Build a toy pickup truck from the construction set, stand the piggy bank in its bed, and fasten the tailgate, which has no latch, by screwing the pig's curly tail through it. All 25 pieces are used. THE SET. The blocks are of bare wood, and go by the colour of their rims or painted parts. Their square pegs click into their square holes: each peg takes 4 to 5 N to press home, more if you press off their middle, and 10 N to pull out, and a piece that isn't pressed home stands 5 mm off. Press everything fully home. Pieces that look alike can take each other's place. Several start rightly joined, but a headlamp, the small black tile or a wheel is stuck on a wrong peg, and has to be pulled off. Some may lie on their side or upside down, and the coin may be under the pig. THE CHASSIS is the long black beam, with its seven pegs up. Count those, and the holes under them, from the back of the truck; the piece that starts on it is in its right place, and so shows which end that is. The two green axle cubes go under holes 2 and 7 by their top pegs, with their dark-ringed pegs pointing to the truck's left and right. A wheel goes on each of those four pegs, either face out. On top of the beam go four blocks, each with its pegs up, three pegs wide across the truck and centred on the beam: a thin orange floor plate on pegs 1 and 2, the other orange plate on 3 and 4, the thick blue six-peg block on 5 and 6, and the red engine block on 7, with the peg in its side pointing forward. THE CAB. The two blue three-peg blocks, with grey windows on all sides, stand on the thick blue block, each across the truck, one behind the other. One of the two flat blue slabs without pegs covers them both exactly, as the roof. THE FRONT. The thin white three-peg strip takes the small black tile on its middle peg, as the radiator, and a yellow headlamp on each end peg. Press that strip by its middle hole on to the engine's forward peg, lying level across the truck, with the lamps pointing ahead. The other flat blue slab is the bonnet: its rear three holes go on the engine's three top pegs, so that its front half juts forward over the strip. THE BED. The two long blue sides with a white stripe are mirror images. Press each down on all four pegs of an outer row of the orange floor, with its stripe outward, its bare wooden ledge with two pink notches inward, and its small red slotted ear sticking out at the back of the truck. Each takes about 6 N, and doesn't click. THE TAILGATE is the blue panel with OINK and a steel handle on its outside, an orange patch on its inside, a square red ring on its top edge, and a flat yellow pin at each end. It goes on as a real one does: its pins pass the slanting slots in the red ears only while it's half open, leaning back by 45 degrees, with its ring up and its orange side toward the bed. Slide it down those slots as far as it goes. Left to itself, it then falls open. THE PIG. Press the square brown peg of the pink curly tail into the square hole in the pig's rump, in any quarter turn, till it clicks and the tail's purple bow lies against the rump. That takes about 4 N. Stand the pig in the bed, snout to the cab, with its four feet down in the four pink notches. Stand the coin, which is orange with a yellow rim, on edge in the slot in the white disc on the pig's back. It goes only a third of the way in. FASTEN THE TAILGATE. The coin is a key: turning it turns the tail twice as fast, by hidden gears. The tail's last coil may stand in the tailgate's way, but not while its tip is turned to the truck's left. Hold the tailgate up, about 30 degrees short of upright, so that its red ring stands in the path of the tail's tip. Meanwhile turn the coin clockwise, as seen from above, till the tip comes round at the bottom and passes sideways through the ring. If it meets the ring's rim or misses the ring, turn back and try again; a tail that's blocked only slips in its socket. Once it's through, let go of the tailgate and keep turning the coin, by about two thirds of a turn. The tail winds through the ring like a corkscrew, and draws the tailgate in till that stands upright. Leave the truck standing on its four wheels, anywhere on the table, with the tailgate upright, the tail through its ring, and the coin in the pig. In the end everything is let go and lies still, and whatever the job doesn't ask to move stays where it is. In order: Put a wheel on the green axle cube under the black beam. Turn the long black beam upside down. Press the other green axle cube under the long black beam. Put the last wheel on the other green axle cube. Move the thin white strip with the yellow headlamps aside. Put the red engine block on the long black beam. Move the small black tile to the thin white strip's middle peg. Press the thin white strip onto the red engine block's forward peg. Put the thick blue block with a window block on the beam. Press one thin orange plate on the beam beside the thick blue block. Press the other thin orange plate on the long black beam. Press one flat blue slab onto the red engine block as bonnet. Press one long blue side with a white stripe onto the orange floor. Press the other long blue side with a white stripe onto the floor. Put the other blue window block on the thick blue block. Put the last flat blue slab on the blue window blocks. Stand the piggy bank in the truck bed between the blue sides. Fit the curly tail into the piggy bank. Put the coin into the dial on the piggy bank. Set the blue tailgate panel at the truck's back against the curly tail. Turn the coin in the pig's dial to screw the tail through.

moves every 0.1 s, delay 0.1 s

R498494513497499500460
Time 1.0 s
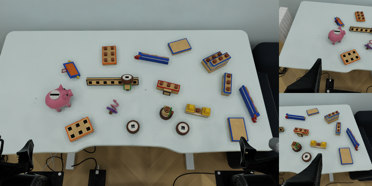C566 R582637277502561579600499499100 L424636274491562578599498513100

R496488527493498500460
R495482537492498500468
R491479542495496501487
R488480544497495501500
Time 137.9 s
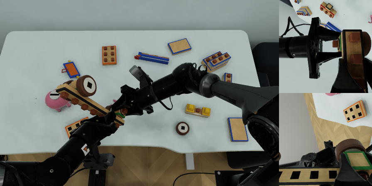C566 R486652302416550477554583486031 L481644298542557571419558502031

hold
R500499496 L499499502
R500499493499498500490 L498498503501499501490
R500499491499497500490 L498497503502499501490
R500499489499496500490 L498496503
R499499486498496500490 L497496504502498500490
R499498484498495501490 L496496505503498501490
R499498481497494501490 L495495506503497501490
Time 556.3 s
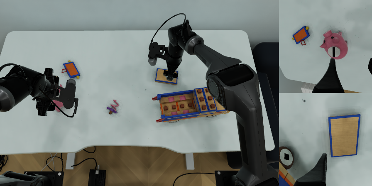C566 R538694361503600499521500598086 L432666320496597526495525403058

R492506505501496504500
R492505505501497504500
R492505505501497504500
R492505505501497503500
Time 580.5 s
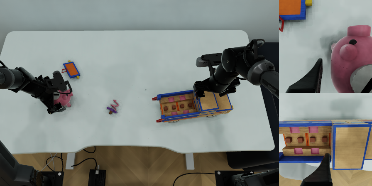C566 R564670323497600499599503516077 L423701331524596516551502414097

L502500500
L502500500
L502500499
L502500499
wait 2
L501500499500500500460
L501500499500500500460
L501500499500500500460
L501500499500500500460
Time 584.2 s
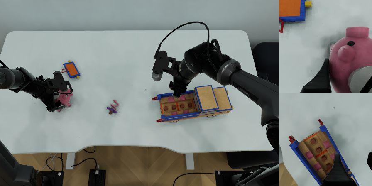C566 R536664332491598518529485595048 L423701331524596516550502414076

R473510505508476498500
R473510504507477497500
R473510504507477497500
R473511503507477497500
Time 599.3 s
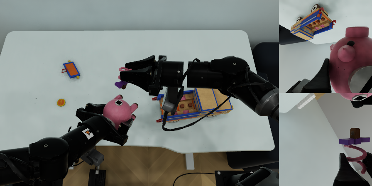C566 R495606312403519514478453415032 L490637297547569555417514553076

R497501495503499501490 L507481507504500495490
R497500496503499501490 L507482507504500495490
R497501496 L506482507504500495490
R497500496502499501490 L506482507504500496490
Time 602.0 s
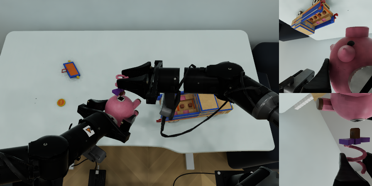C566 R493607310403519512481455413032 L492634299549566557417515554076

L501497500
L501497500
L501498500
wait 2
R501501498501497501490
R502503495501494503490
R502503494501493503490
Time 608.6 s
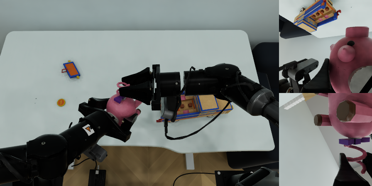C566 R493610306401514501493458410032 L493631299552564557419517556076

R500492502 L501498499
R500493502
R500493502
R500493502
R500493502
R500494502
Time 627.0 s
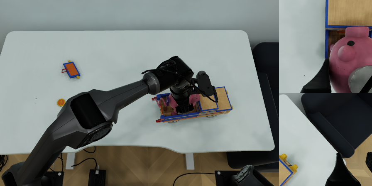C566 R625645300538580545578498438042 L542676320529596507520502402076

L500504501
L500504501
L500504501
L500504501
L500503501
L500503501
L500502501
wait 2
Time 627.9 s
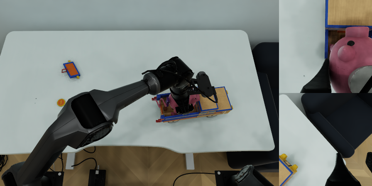C566 R625645300538580545578498438042 L542676320528596507520502402076

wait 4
L498501501500500501490
L497502502500500502490
L497502502
L497502501
L496502500
L496501500
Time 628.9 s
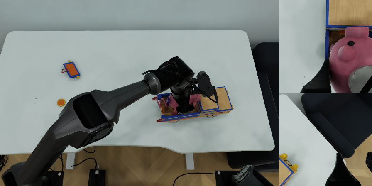C566 R625645300538580545578498438042 L543677321529596507520502402076

L495501500
L495501500
L495501500
L495501500
L495501500
L496501500
L496501500
L497501501
L497501501
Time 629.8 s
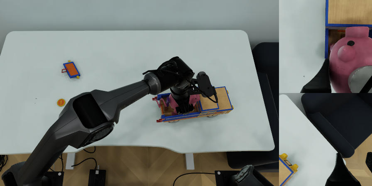C566 R625645300538580545578498438042 L543677321528596507519501402076

L498501501
L498501501
L498501501
L498501501
L498501501
L498501501
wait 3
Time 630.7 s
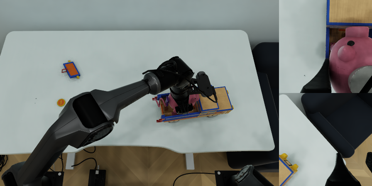C566 R625645300538580545578498438042 L542677321527596507519502402076

hold
L499500498499500501490
L499499497499501502490
L499499497
L500499498
L501499499
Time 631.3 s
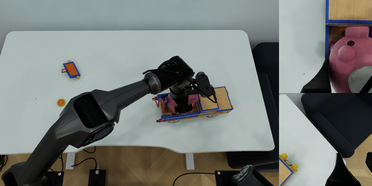C566 R625645300538580545578498438042 L541677320525597506519501402076

L502499499
L502499499
L502498499
L502498499
L502499499
L502499499
hold
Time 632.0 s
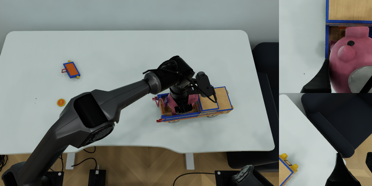C566 R625645300538580545578498438042 L541677320525597506519501402076

L501499499
L501499499
L501499499
L501499499
L501499499
L502499499
L501499499
hold
L501499499
L501499499
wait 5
L502499498
L502498497499501499490
L502498497
L501498498
L501498498
L501498498
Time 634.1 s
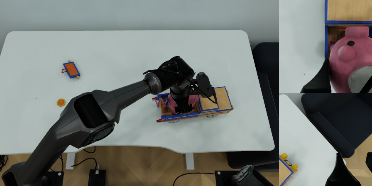C566 R625645300538580545578498438042 L542677320525597506518501402076

L501498498
L501498498
L501498498
L501498498
L501498498
L501498499
L501499499
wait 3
L499503499
L498507498499500501490
L497509498
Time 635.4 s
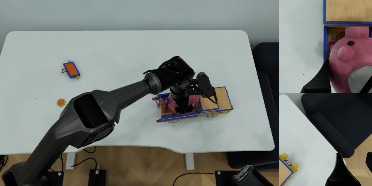C566 R625645300538580545578498438042 L541677320525597505518500402076

L498510499499500502490
L498512499
L499512500
L500514500
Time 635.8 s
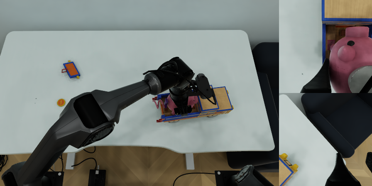C566 R625645300538580545578498438042 L541678319525597504518500402076

L500514500
L499514500
L499514500
L499514499
L498514499
L497513499
L497513499
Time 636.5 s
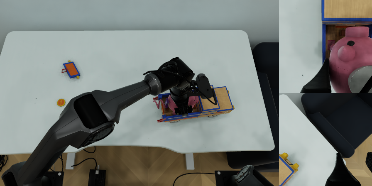C566 R625645300538580545578498438042 L542678319526596505518500402076

L497513499
L497514499
L497513499
L497513499
L497513499
L497513499
L497513499
L497513499
L497512499
L496511499
L496511499
L496511499
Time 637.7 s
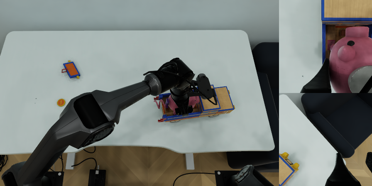C566 R625645300538580545578498438042 L542678319527596505518501402076

L495511499
L495511499
L495511499
L495511499
L495511499499499503490
L495510499
L495510499
L495510499498499503490
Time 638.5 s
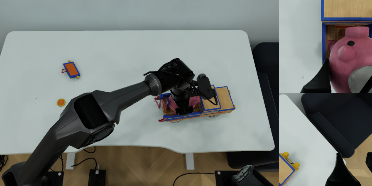C566 R625645300538580545578498438042 L543678319527596506517501402076

L494510499498499503490
L497500499499500501490
L501490499500500500490
L502491501
L504492502500499499490
L505492503
L503493502
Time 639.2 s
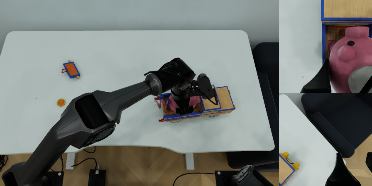C566 R625645300538580545578498438042 L543678319527596505517501402076

L503492502
L503492502
L503492502
L503493502
L503493502
L502492502
L502492502
L503493502
L503493502
L503492502
L503492502
L502493502
L502492502
L503492502
L503493502
L503493502
L502493502
L503492502
L503493502
L503492502
L503492502
L502493502
L502492502
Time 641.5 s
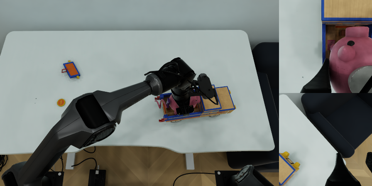C566 R625645300538580545578498438042 L543678320527596505518500402076

L502492501
L501491500500500499490
L503491502
L506490504501499498490
L505490504
L505490503
L504490503
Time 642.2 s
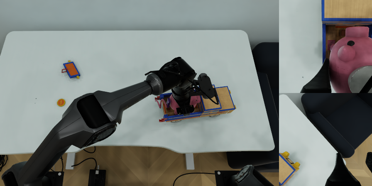C566 R625645300538580545578498438042 L543678320526596505518500402076

L504491503
L504490503
L504490503
L504490503
L504490503
L504490503
L504491503
L504491503
L503492502
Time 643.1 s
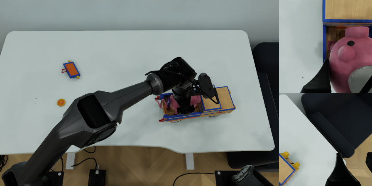C566 R625645300538580545578498438042 L544678320527596505518500402076

L502492502
L501492501
L501491501
L501492501
L501492501
L501492501
L501492501
L501492501
L501492501
L501492501
L501492501
L501492501
L501492501
L501496501
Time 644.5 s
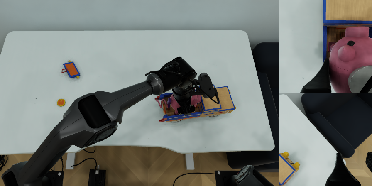C566 R625645300538580545578498438042 L544678320527596505518500402076

L500500500501500500490
L499505500
L499509499500500501490
L499510499
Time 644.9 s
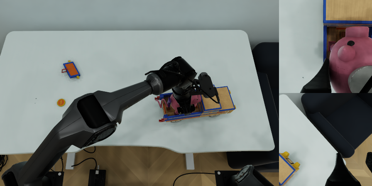C566 R625645300538580545578498438042 L544678320527596505519500402076

L500510500500500501490
L500509500
L500507500
L500507500
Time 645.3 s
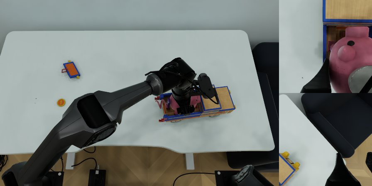C566 R625645300538580545578498438042 L543679320527596505519500402076

L500507500
L500507500
L500506500
L500505500
L500505500
L500505500
L499505500
L500505500
L500504500
L500504500
L499504500
L499504500
L499504500
L499504500
L499505500
L499504500
L500504500
L499504500
L499504500
L500504500
L500504500
L499504500
L499504500500501501514
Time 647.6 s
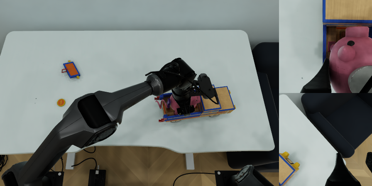C566 R625645300538580545578498438042 L544679320527596505519500402076

L499504500500501501514
L499504500500501501512
L498505500
L498506499
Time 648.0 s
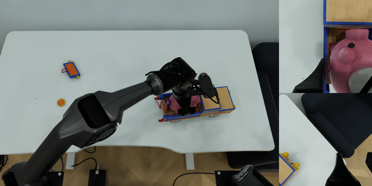C566 R625645300538580545578498438042 L544678320527596506519501402088

L498506499
L497507499
L497507498
L497507498
L497507498
L497507498
L497507498
L497507498
L497508498
L497507498
L497507498
L497507498
L497507498
L497507498
L497506498
L497506499
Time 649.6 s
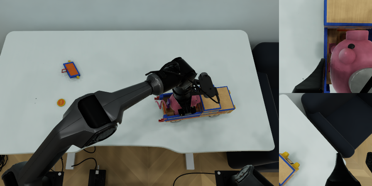C566 R625645300538580545578498438042 L544678320528596506519501402088

L497505499
L498504499
L498503499
L498503499
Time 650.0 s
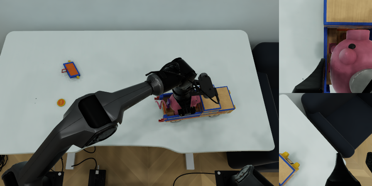C566 R625645300538580545578498438042 L544679320527596506519501402088

L498503499
L498502499
L498502499
L498502499
L498502499
L498502499
L493492498499500502500
L488483497498499503500
L486464500500499501500
L486448503502499497500
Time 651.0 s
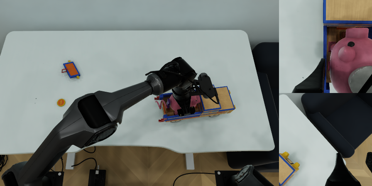C566 R625645300538580545578498438043 L543676320526597505518500402088

L483441514506499494500
L479442523508499493500
L473456527507499496500
L469468530507500498500
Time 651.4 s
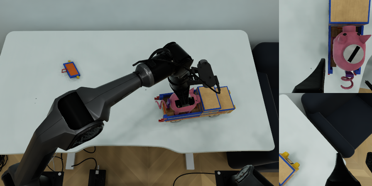C566 R625645300538580545578498438043 L539659323532594511519505402088

L468478528506500500500
L466485526505501501468
L465487526505501501468
L465489525505501501481
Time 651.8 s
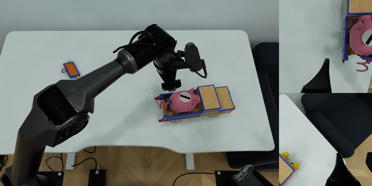C566 R625645300538580545578498438043 L527652334532593517518511402059

L464491526505501502500
L462494525505501502500
L462496524505501502500
L461498522504501503500
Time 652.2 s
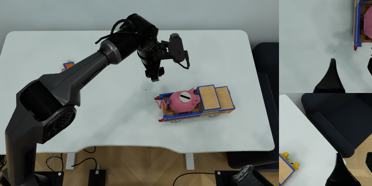C566 R625645300538580545578498438043 L515650341529594520516516403057

L460500521504501503500
L461501519503501504500
L459503518503501504500
L458504516503501504500
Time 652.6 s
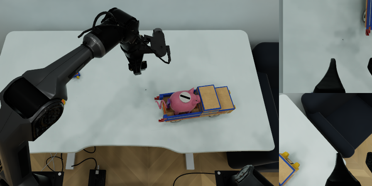C566 R625645300538580545578498438043 L504651346525594521514518403057

L459504515503501504500
L459506513502501504500
L457507512502501505500
L458508510501501505500
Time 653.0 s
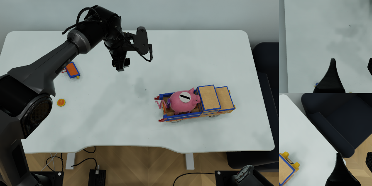C566 R625645300538580545578498438043 L488654351520595522511520403057

L457509508501502505500
L457509506500502504500
L458510505500502504500
L458511502500502504500
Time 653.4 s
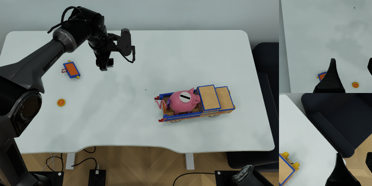C566 R625645300538580545578498438043 L475658352515597520507520402057

L458512501500502505500
L459512500499502505500
L459513498499502504500
L459515495499502504500
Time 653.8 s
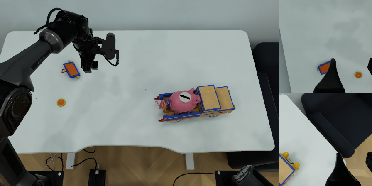C566 R625645300538580545578498438043 L463662352511598518504518402057

L460515494498502504500
L460516492498502504500
L460516491498502504500
L462516490498502504500
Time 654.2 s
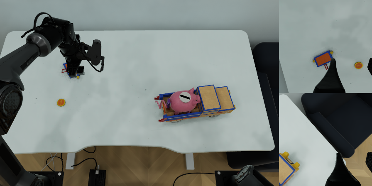C566 R625645300538580545578498438043 L449668349507599514501514401057

L463518488497502504500
L463519485497502503500
L464519484496502503500
L466521483496502502500
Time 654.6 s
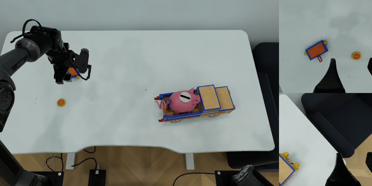C566 R625645300538580545578498438043 L438673345504599510498510401057

L468522481496503502500
L469523480496503502500
L472527479496503502500
L474529480496502502500
